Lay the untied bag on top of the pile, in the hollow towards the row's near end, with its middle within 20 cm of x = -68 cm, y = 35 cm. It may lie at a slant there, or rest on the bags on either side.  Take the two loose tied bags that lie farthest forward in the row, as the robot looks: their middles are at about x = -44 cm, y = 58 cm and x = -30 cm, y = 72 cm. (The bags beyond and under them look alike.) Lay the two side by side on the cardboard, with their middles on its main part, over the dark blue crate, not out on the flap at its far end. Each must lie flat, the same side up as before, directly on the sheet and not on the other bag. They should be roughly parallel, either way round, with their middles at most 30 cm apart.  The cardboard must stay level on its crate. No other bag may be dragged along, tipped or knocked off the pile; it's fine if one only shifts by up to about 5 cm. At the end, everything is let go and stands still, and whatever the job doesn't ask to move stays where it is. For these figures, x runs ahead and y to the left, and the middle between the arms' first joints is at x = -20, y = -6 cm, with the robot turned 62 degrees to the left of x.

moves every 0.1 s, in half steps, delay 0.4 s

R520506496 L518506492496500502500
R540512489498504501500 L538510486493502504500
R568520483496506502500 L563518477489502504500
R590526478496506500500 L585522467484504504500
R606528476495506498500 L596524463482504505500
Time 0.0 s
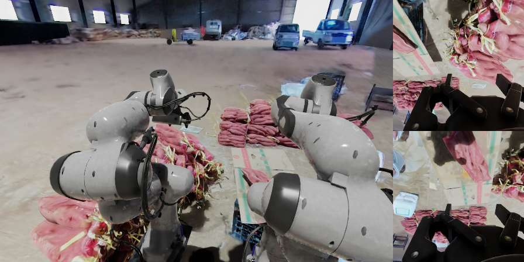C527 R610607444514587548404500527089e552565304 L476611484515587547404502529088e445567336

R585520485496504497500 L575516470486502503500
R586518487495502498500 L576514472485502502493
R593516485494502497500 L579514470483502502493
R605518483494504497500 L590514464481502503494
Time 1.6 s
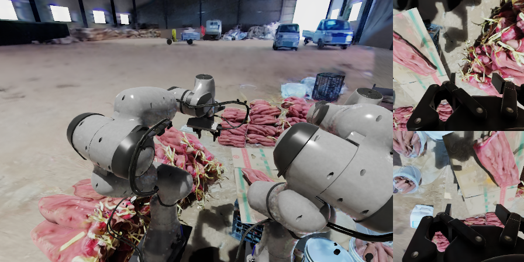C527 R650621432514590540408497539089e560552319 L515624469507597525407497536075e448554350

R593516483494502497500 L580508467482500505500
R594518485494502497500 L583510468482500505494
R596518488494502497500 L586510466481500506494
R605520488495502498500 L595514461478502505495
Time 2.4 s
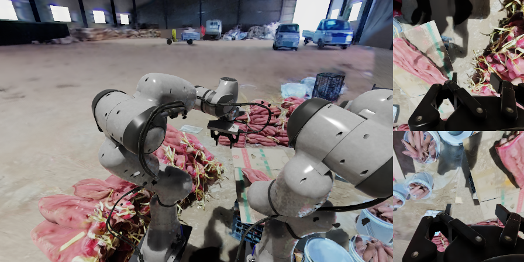C527 R675629425516593534411499545089e571544332 L537630460501599512408496540070e456545365

R587514493 L580508467481500503500
R576510497496502497500 L585510467480502504494
R565508498 L586512466481502506494
R564506499 L597512460479502507500
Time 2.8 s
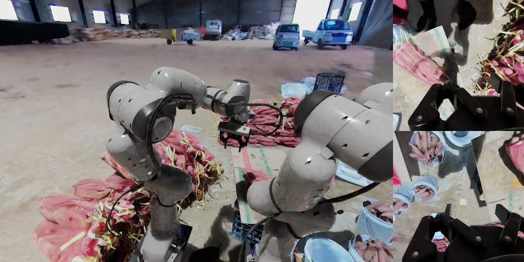C527 R684631422516593532412498547089e576542339 L546632457498600507409496541069e461542373

R553502501 L580508467482500505500
R539498501 L583508468482500505500
R530496504 L586510469482500508500
R522494506 L593512465480502509500
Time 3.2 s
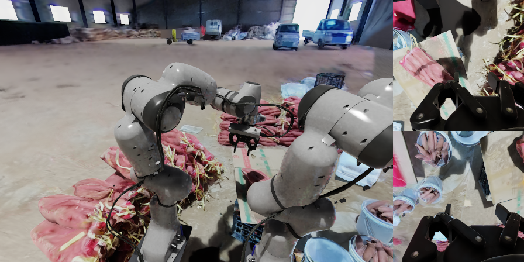C527 R693634421516594530413499549089e581541346 L559636452496600499410497543063e468540383

R519492505 L576508472484502509500
R517492506 L578510475485502510495
R515494503 L580510476485504510495
R511496503 L590512473485504510495
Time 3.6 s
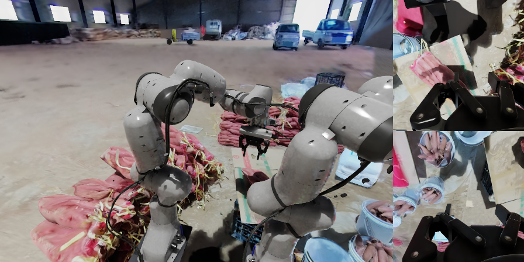C527 R695635420516594530413499549089e582541349 L568638448494599492410498544063e474540392

R505500502 L573508480489504509500
L578510480487502509500
L581510478485502510500
L591510475485504510500
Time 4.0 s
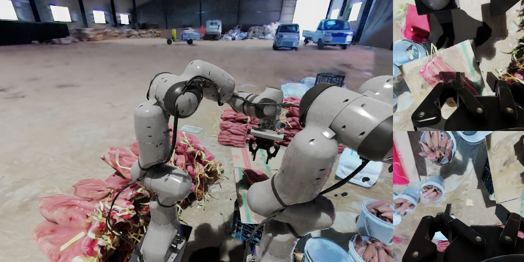C527 R697634421517594531412500548089e583541349 L578641443491598485411499546058e481541402

L576508481489504509500
L578514480487504509494
L579520477487504509494
L587524472485504510495
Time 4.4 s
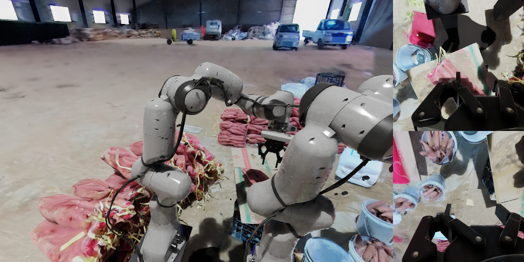C527 R697634421517594530412500548089e583541350 L590644439488597478412500547057e490546414

L571518479489502509500
L566532479491502509500
L561542478491502509500
L563552474491502509500
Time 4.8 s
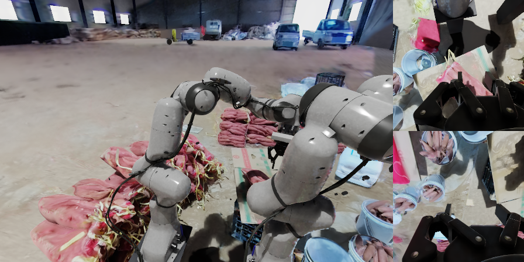C527 R697634421517594530412500548089e583541350 L599647435485595473413500549051e498551421

L551540481492502507500
L540550482495502507500
L528560485497502506500
L524572482
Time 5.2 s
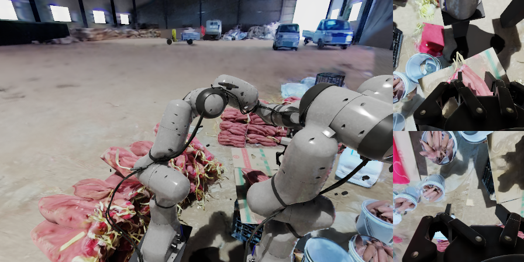C527 R697634421517594530412500548089e583541350 L607654431482593467413500550051e507559427

L520556487
L518562488
L512568489
L507580487
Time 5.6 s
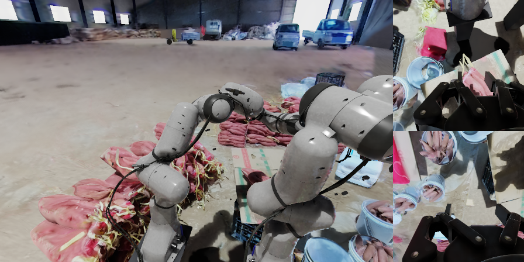C527 R697634421517594530412500548089e583541350 L611665426478590463414500551051e513566430

L501566490
L497566490
L497562490
L496558493
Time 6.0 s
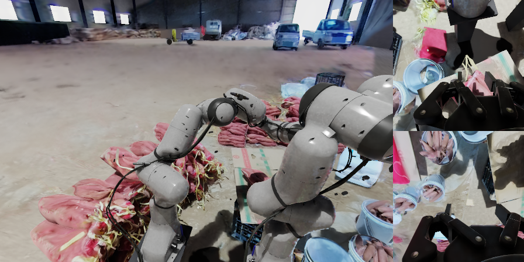C527 R697634421517594530412500548089e583541350 L612675423478590462414500551051e516570431

L496554493
L497546495
L499530498
L500524500
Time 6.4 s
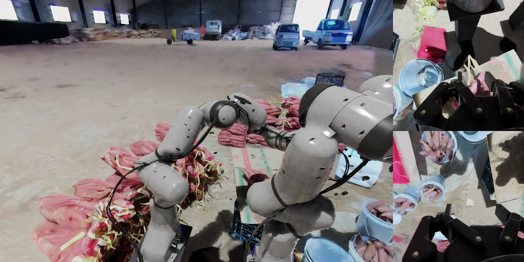C527 R697634421517594531412500548089e583541350 L610685420478590462414500551051e518572432

L501520502506500499500
L502520504506500499500
L504522503506500499500
L503524501506500499500
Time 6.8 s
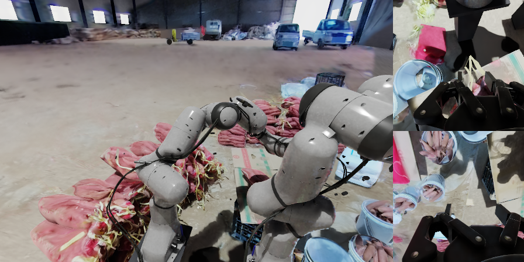C527 R697634421517594531412500548089e583541350 L610689419477590462414500551051e519574432

L503524501506502499500
L503520501506502499500
L504514503508502498500
L505508504507500496500
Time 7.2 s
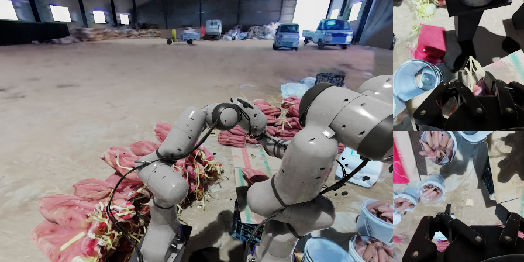C527 R697634421517594531412500548089e583541350 L609692418477589462414500551051e520575433

L504504507507500496500
L504502507506500499500
L502500508506500499500
L501500506506500499500
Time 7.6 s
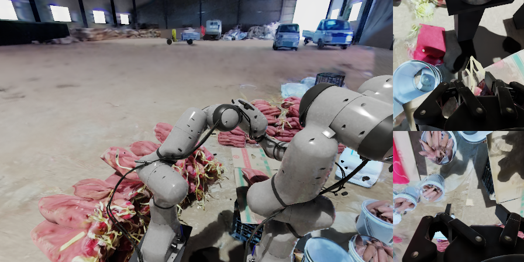C527 R697634421517594531412500548089e583541350 L609694418477590462414500551051e520575433

L502498504
L499496503
L496494502
L496494502
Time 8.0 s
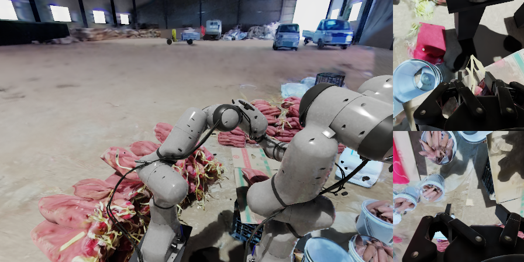C527 R697634421517594531412500548089e583541350 L610695418478590463414500551051e520575433

L496496502
L496498500
hold
hold
